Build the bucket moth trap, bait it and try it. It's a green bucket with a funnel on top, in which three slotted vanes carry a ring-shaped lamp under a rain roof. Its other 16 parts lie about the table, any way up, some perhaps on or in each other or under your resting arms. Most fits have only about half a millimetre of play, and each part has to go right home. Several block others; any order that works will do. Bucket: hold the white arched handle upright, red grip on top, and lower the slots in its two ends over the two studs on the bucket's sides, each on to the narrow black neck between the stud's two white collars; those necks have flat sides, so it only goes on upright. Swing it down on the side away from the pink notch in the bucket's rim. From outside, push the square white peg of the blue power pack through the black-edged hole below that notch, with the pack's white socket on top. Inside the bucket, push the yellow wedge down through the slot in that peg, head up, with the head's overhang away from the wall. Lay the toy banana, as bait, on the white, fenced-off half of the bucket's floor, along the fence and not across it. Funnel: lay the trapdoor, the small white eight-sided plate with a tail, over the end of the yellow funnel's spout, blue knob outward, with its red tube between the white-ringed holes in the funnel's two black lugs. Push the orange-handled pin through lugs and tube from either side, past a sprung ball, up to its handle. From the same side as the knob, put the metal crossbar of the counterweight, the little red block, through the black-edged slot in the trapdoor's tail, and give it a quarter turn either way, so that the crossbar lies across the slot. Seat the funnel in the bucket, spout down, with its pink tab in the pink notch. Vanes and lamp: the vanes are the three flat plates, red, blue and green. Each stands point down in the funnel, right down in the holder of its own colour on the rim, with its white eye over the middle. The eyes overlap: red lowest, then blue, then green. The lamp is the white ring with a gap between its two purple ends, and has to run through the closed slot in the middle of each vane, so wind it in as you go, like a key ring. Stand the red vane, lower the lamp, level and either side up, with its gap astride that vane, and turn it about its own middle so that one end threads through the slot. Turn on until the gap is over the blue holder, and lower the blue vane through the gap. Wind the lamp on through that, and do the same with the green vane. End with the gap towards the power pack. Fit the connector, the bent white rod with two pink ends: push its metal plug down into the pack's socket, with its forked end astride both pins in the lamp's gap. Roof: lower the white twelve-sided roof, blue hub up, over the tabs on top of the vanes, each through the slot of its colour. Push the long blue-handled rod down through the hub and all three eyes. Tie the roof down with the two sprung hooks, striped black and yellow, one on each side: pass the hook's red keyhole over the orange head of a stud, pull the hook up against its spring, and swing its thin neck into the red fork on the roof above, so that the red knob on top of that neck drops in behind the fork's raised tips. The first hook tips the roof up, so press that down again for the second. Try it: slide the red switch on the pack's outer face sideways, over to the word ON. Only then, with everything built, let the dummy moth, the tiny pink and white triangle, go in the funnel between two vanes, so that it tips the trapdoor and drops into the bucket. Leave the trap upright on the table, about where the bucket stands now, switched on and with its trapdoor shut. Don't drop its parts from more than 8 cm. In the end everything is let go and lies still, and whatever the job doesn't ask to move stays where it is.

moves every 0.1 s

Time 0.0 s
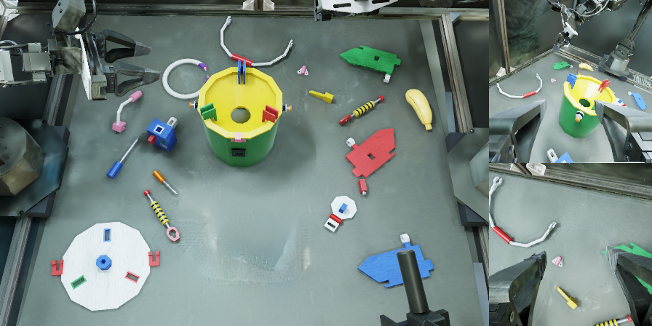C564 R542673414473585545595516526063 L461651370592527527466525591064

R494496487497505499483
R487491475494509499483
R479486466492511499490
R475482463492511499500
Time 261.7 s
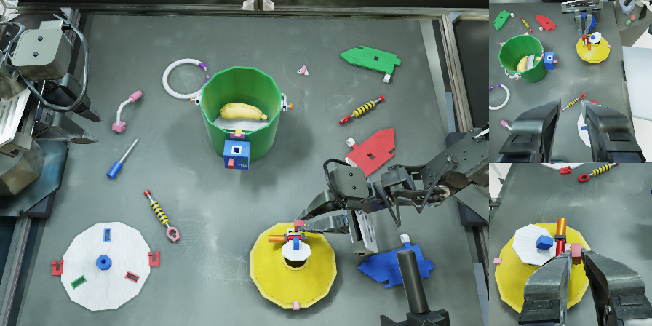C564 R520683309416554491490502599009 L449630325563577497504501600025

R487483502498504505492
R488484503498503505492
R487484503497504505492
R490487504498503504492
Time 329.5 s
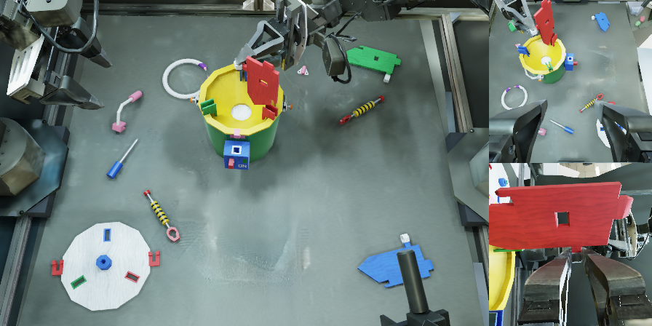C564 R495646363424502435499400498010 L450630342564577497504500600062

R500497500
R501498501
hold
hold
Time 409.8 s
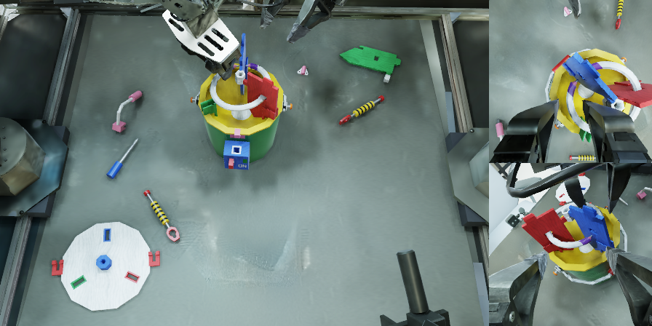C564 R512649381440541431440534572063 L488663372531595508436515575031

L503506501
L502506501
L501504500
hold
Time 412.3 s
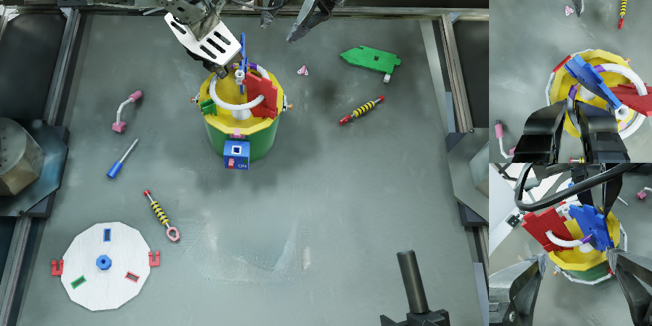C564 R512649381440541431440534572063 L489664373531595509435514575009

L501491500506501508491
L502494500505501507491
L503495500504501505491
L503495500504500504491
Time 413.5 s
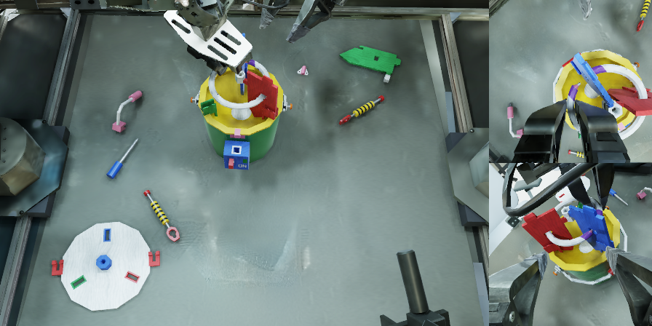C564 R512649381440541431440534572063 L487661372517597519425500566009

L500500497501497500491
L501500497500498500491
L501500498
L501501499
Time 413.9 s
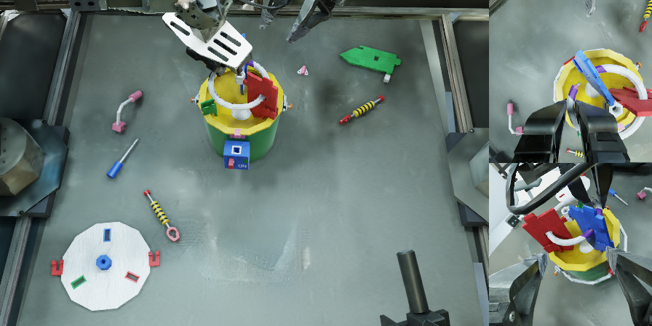C564 R512649381440541431440534572063 L487661372515597520423499564009

hold
L502500499
hold
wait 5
L500501500501499500491
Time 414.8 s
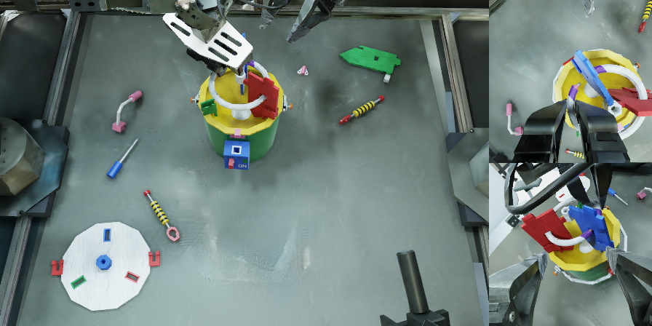C564 R512649381440541431440534572063 L487661372516597520423500564009

L501501501501498499491
hold
hold
L499501501500498501491
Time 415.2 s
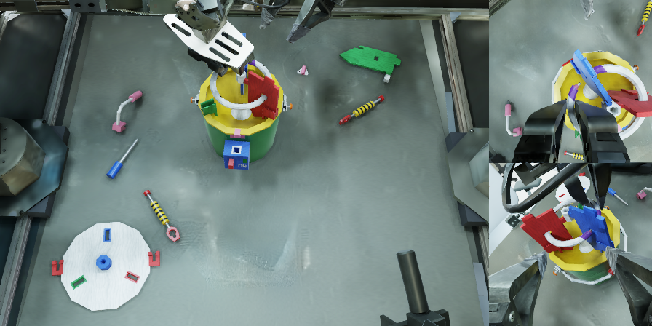C564 R512649381440541431440534572063 L488661372517596521422500563009

L499501500500497501491
L498501500500496500491
L499499498500497500491
L499499498500496500491
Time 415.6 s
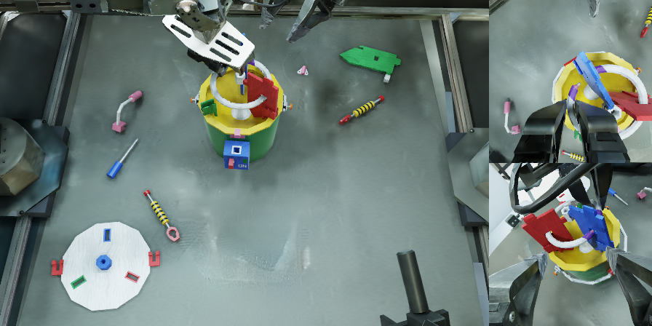C564 R512649381440541431440534572063 L487661372516597521420500560009

L499499498500496500491
L499499498501496500491
L499499498501496500491
L499499498500497500491
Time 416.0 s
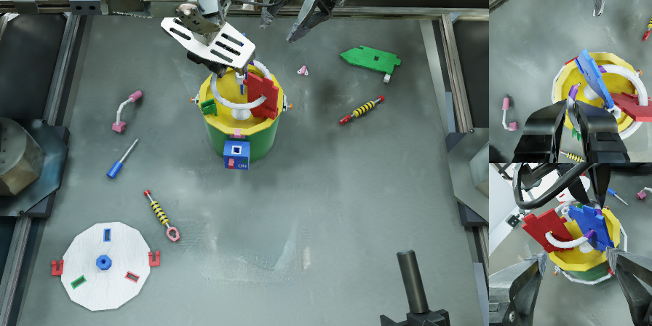C564 R512649381440541431440534572063 L487661371515596522417500555009

L498500498500497500491
L499500498500496500491
L498499498500496500491
L498500498500496501491
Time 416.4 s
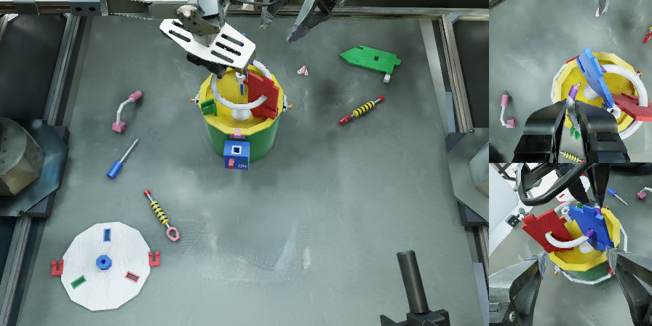C564 R512649381440541431440534572063 L487661371514596523414500552009

L498500499500496501491
L499500499500496500491
L499499499500496500491
L499500498500496500491
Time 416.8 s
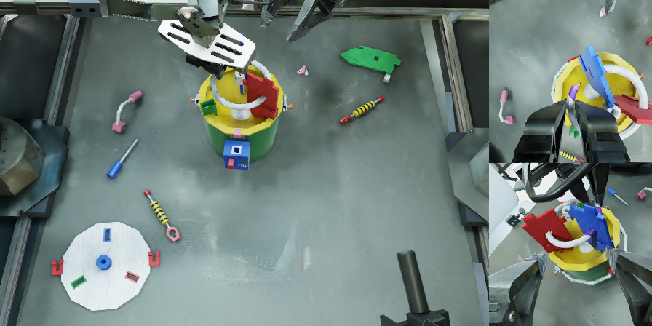C564 R512649381440541431440534572063 L486661370513596523412500547009

L500499498500496500491
L500499498
hold
hold
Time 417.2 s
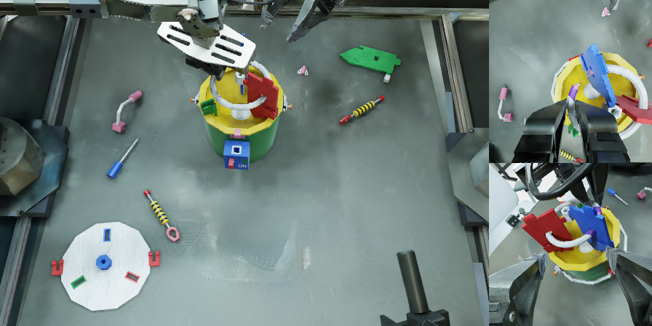C564 R512649381440541431440534572063 L486661370512597523411500545009

hold
hold
hold
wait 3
L499500500501497500491
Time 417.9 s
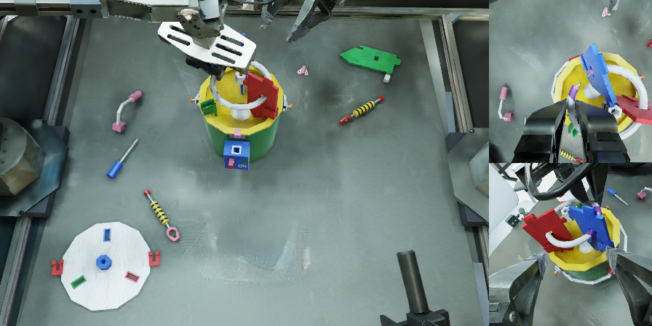C564 R512649381440541431440534572063 L486661370512597523411500545009

L498499499501494499491
L498500496500491500491
L497500495500489500491
L497500495500487500491
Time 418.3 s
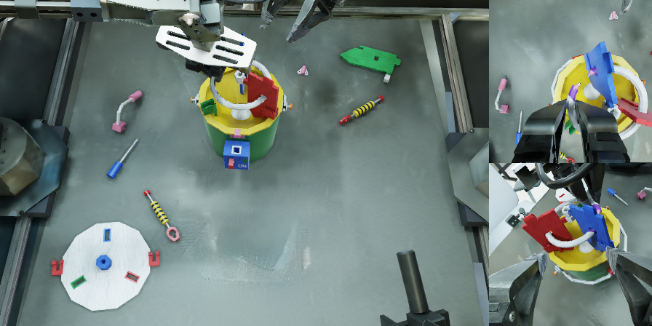C564 R512649381440541431440534572063 L485661369509596525406500535009

L498500495500486501491
L498500495500485501491
L498500494500485500491
L498500493501485500491
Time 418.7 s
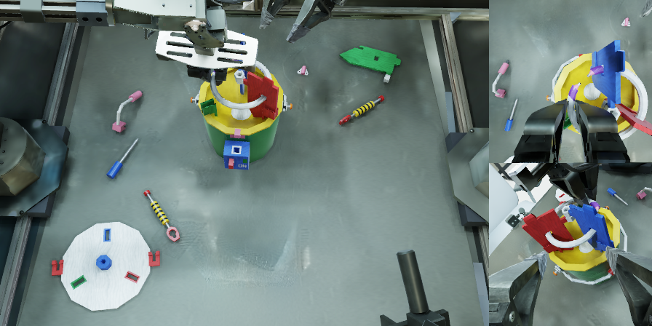C564 R512649381440541431440534572063 L485661366504596526401500514009

L498500493501485500491
L499500493500485500491
L499500494500485501491
L499500494500485501491
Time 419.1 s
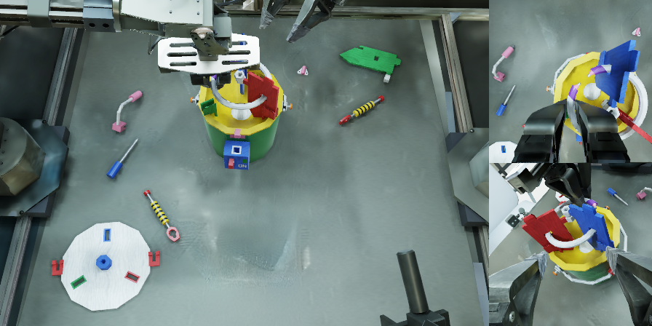C564 R512649381440541431440534572063 L485661364498596527400500494009

L499500494500485501491
L500500493500485500491
L500500493499485500491
L500500493499485500491
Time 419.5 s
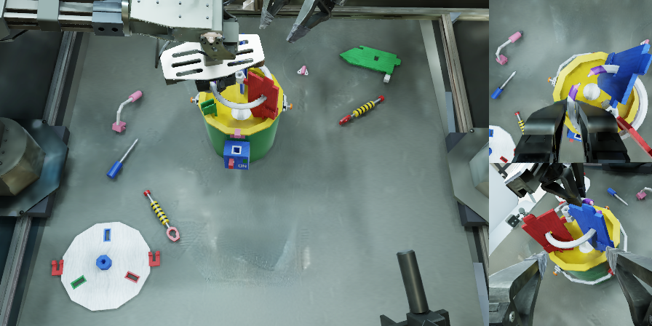C564 R512649381440541431440534572063 L485661362494596526403500475009

L500501493499484501491
L501501493500484501491
L501500493500484501491
L501500493499485501491
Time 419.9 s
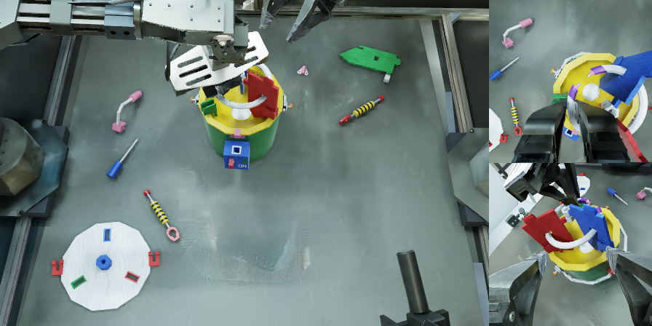C564 R512649381440541431440534572063 L486661359488596525410500456009

L501500493499485501491
L502500494499485500491
L502500494500484500491
L502500493500484500491
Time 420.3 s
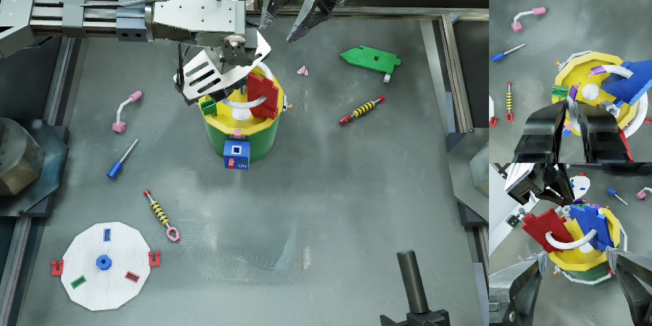C564 R512649381440541431440534572063 L487661358484596522420501441009

L502499493499485500491
L502500494499485501491
L503499495499484501491
L503500496499484501491
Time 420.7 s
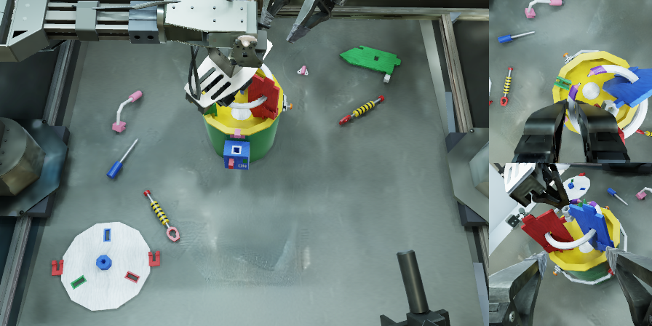C564 R512649381440541431440534572063 L489661355480596518435501424009

L503499495499485500491
L503500495499485501491
L504499496499484500491
L504500497498484500491
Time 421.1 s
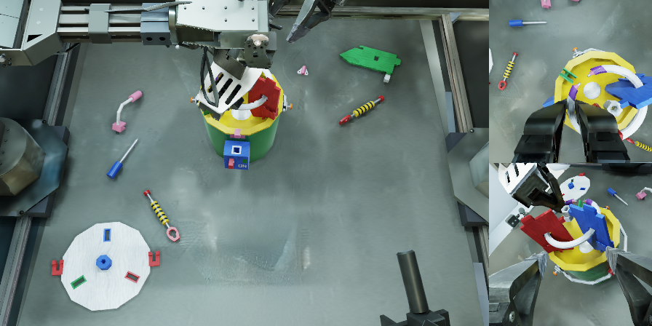C564 R512649381440541431440534572063 L490661353477596514451501413009

L504500498498484501491
L503499499499487500491
L502500499499491500491
L500500500499493500491
